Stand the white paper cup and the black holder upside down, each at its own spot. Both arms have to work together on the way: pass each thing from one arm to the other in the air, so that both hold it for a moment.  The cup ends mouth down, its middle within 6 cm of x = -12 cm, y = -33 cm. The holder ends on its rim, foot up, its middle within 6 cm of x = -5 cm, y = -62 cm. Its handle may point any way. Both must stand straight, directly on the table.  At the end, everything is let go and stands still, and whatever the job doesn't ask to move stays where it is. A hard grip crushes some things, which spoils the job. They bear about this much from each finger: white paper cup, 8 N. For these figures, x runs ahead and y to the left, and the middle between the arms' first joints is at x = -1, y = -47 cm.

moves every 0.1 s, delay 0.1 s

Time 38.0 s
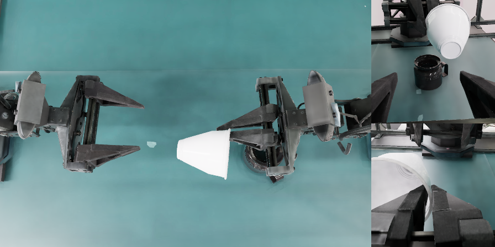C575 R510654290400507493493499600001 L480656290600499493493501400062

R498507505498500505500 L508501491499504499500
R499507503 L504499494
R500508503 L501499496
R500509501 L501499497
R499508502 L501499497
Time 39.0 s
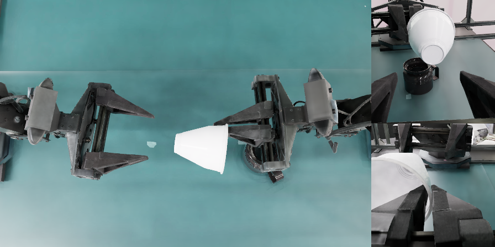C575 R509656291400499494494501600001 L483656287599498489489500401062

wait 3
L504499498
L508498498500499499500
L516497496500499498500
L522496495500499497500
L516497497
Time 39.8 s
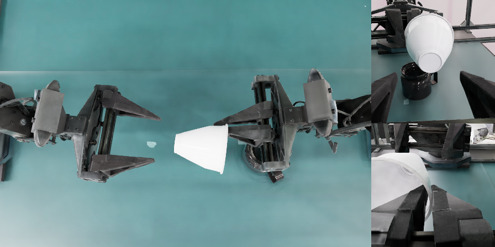C575 R509656292400499494494501600001 L486655285599496489489499401062

L515497497
L516497498
L516499498
L514500499
L511499500
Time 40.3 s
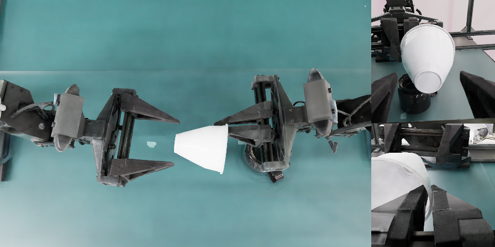C575 R509656292400499494494501600001 L494654284599494489489499401062

L510499500
L509499499
L507500499
L507500500
L508499500
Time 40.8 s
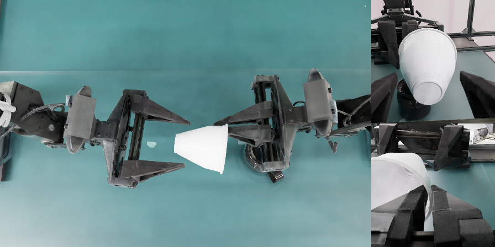C575 R509656292400499494494501600001 L497654283599495489489499401062

L506499501
L503499501
hold
hold
hold
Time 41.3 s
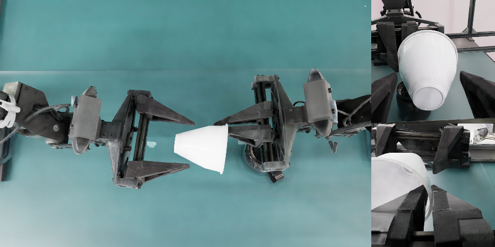C575 R509656292400499494494501600001 L499654283599495489489499401062

hold
hold
hold
L500500500500500500485
L500499500500500499485
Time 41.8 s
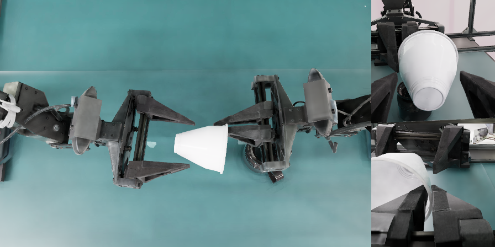C575 R509656292400499494494501600001 L499654283599495489489500401057

L500499500500500499491
hold
hold
hold
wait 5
L500500500500500500507
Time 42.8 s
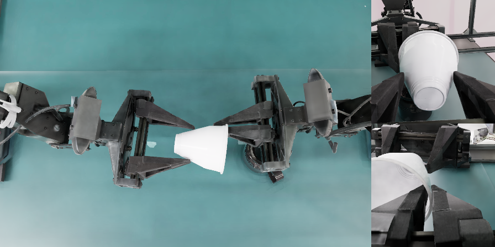C575 R509656291400499494494501600001 L499654283599494489489500401048

L500500500500500500507
L500500501500500500505
hold
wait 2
L500500501500499500491
L500500501500499500491
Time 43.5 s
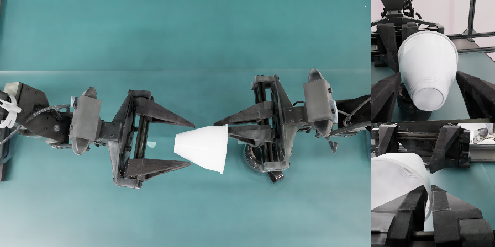C575 R509656291400499494494501600001 L499654283599494489489500401053

L500501500500500501494
hold
hold
hold
hold
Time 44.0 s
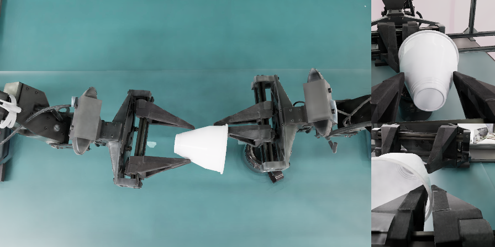C575 R509656292400500494494501600001 L499655283599495489489500401048

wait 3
L499498500
L499498500
hold
hold
L500499500500500499507
L500499500500500499507
L500500500500500500505
hold
hold
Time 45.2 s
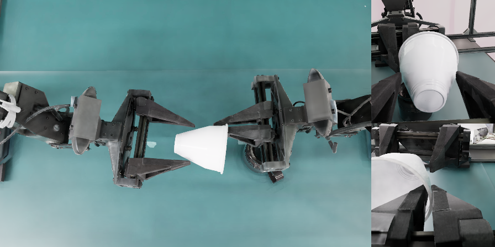C575 R509656292400499494494501600001 L499654283599494489489500401054

hold
L500503500
L500506500
L500505500
L500506500
L500507500
L500506500
L500506500500500501492
L500506501500500501492
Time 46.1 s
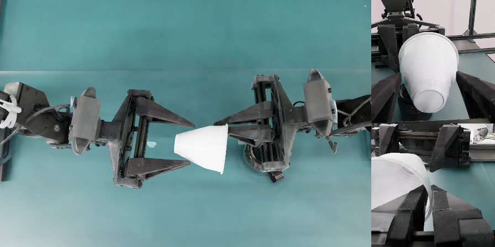C575 R509656292400499494494501600001 L499654283599493489489500401053

L500505500500500501495
L500504500
L500503500
L500502500
hold
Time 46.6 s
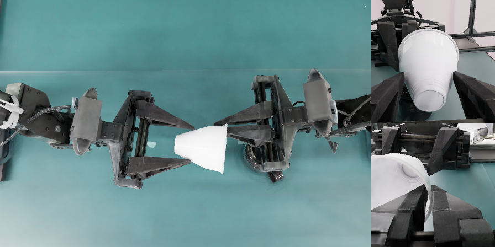C575 R509656291400499494494501600001 L499655283599494489489500401048

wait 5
R500500500500500500519
R500500501500500500519
R500500500500500500511
hold
hold
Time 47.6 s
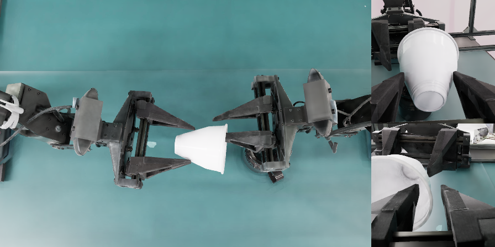C575 R509656291400499494494501600020 L499655283599495489489500401048

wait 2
R506500500
R511499499
R524499498 L497500499500500503500
R534499497 L496500498501500505500
R539500496 L490500495502501512500
R541500495 L486500491503502518500
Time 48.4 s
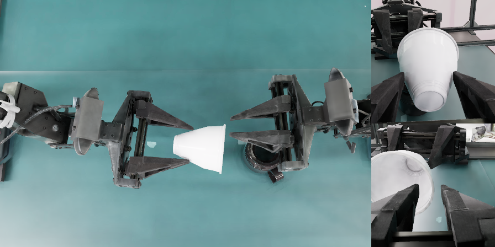C575 R518656291400499494494502600020 L498656283599500489489500401048

R532501496 L481502488504503524500
R523502497 L478505487505503528500
R512503498 L477507486506504530500
R506503499 L478507486506504530500
R502503499 L479505486506504529500
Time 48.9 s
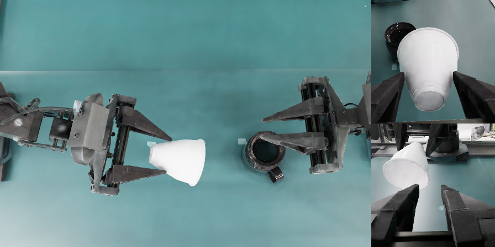C575 R529655291400499494494502600020 L489660279590541487485501401048

R501503499 L480506485505505529500
R501504499 L480507486505505528500
R501504499 L480508486506504528500
R500503499 L480509486507505528500
R500503499 L480512486507505529500
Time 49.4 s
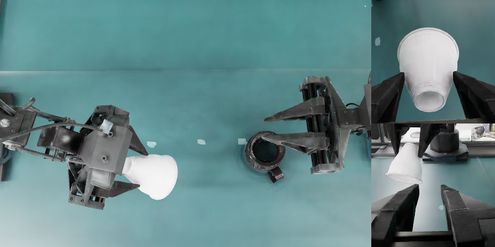C575 R529655291400499494494501600020 L477666273558581487477501403048

R500502499 L479516486507505529500
R500502499 L480518486508505529500
L481520486508505528500
L482522487508505526500
L487525490506504520500
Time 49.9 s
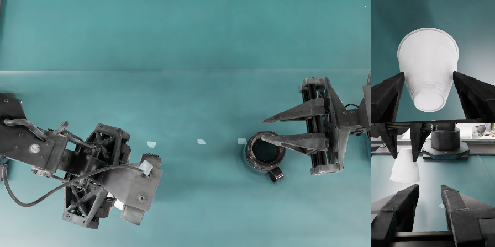C575 R529656290400499494494501600020 L468674269520598495470501405048

L491528492505503515500
L497525494502502508500
L500521495501502504500
L502514496
L501509497
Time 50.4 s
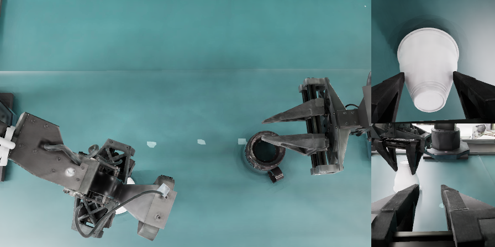C575 R529656290400499494494501600020 L465685267502600499467500405048

L499504497
L498502498
L498501498
L498501498
L499501498
L499501498
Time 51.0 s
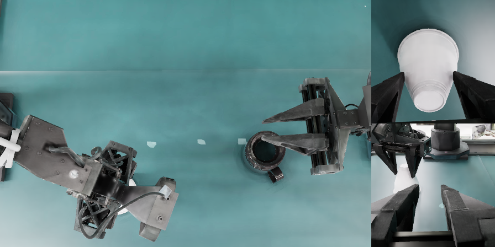C575 R529656290400499494494501600020 L465687267502600499467500406048

hold
hold
hold
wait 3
L501499500500500499516
L500499501500500500516
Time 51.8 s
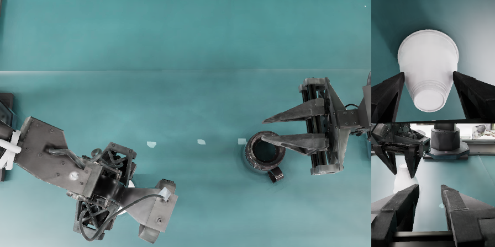C575 R529656290400499494494501600020 L465687266502600499466500406054

L500500500500499500510
hold
hold
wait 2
L500494500
L500489500
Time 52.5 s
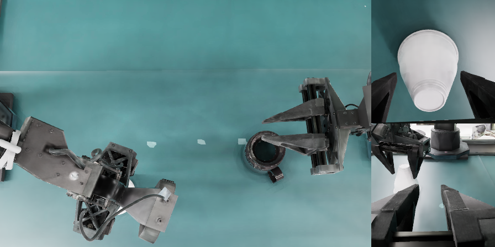C575 R529656290400499494494501600020 L464687267501600500467500406063

L501476500
L502464499
L502458499
L502456499
L502464499
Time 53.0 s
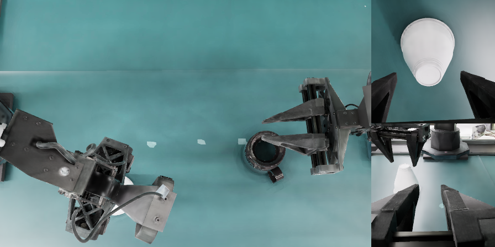C575 R529656290400499494494501600020 L464675267500600500467500406063

L502473499
L502484499
L502489499
L502493499
L502494499
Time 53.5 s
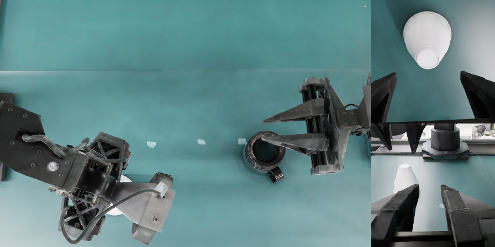C575 R529656290400499494494501600020 L464670267500600500467500406063

L503494499
L503494499
L502495499
L501497499
hold
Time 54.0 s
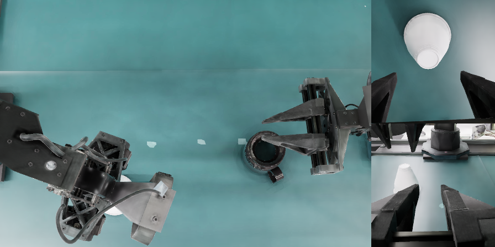C575 R529656290400499494494501600020 L465669267502600500467500406063

hold
hold
hold
hold
hold
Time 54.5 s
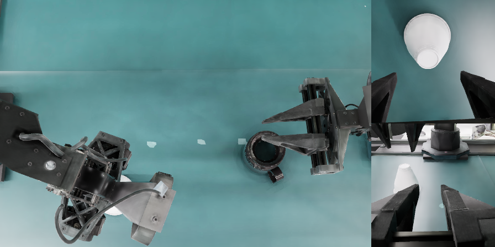C575 R529656290400499494494501600020 L465669266502600500467500406063

hold
hold
hold
hold
hold
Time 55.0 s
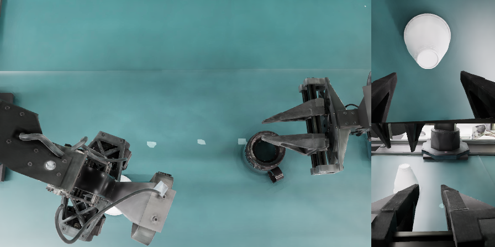C575 R529656290400499494494501600020 L465669266502600500467500406063

hold
hold
hold
hold
hold
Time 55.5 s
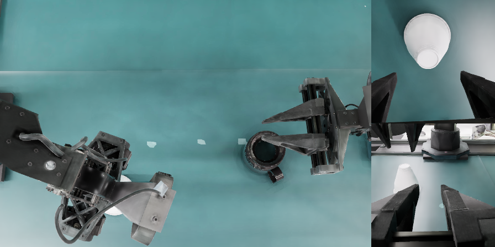C575 R529656290400499494494501600020 L465669266502600500467500406063

done
